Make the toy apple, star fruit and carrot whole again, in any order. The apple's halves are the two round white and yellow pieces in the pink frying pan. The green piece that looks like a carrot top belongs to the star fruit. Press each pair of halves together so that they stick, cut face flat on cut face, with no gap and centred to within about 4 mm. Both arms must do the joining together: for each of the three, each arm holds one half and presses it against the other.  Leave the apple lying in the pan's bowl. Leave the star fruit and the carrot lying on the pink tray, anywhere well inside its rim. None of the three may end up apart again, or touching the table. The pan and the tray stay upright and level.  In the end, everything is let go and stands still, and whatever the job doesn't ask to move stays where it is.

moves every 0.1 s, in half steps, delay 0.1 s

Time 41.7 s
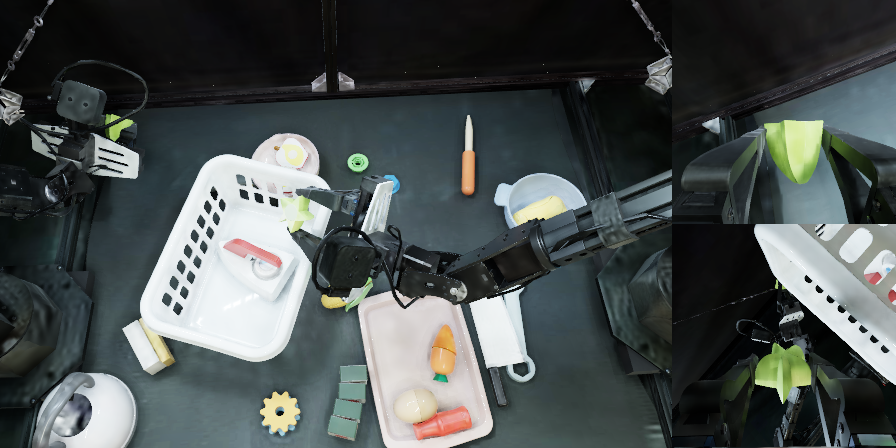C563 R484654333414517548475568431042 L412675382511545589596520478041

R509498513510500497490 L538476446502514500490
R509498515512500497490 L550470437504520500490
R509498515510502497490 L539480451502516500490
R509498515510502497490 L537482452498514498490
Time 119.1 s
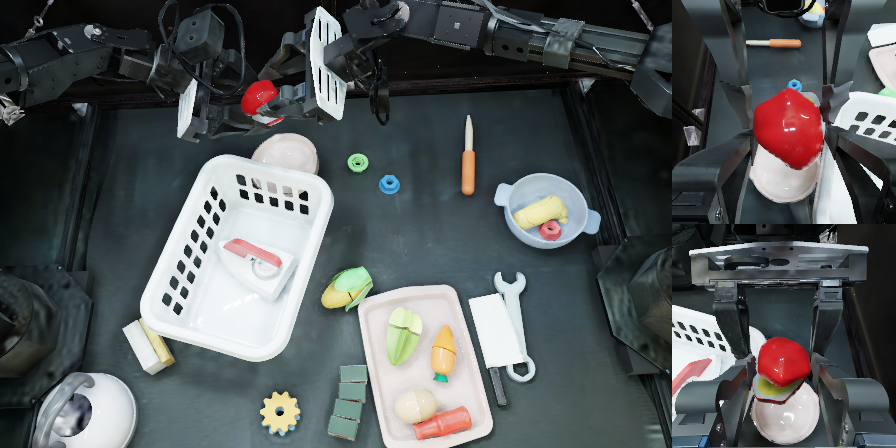C563 R472645370422563501498496600046 L474652370585553504501506400051

L496490504
L500492500
L500492500
L500494500
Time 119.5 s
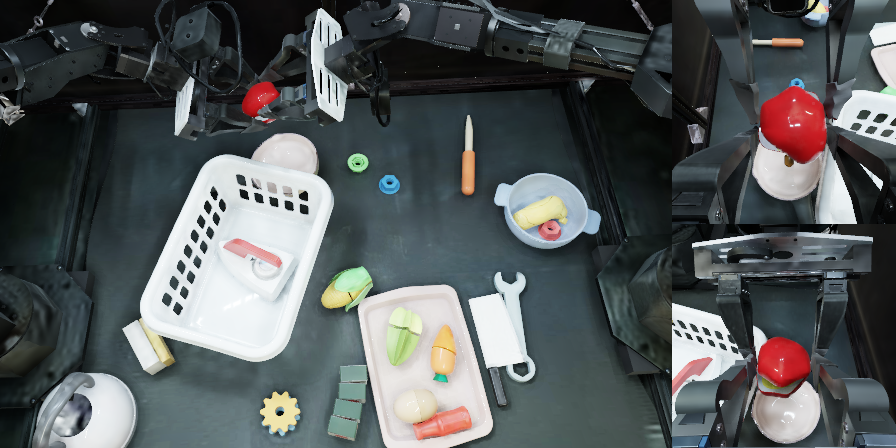C563 R472646370422563501498496600046 L474651371585553505501506400051

L502496500
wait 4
R502506500 L498498500
R502508500 L496494498
R504512500 L496492498
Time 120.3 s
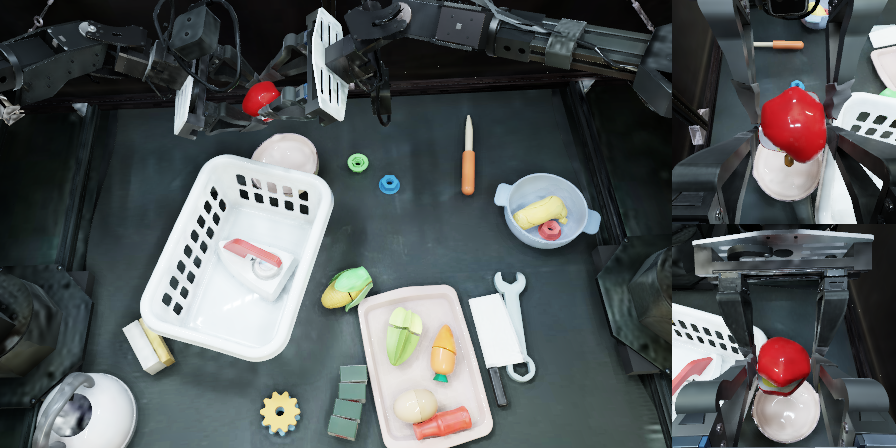C563 R472645370422562501498495600046 L474651371585552505502506400051

R504516500 L494492498
R504518500 L494490500
R506520502 L494490498
R506520502 L494488502
